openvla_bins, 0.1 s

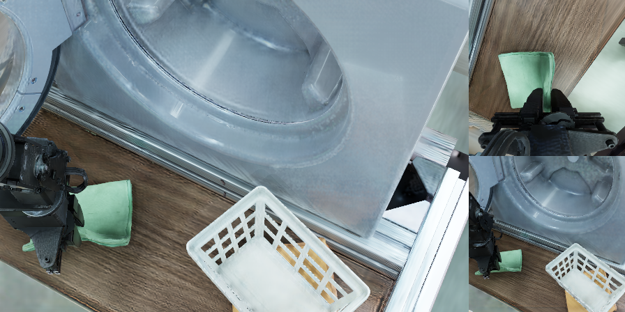R -158 71 666, 2 42 91, 0 91 -42, 9. Camera 679, 0 -49 -87

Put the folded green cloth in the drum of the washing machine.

133 117 115 142 135 139 0
